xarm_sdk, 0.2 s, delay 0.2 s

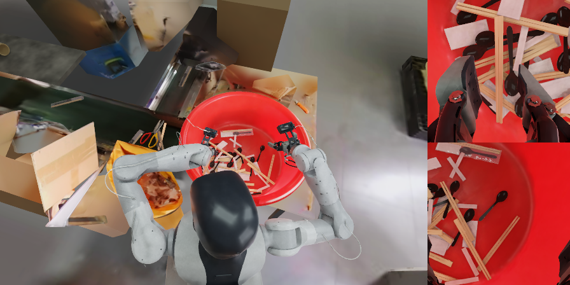R 453 -343 284, 77 20 -60, 26 -96 1, 126. L 493 2 146, 55 -25 -80, -42 -91 0, 36. Camera -103 20 1257, 50 -3 -87, -6 -100 0
right.set_servo_cartesian([452.6, -342.7, 284.3, 178.6, -53.0, 16.4])
right.set_gripper_position(850)
left.set_servo_cartesian([492.7, 2.0, 145.9, -179.8, -37.1, -24.7])
left.set_gripper_position(245)

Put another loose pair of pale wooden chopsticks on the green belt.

left.set_servo_cartesian([495.8, 4.5, 98.7, -180.5, -26.9, -25.0])
left.set_gripper_position(204)
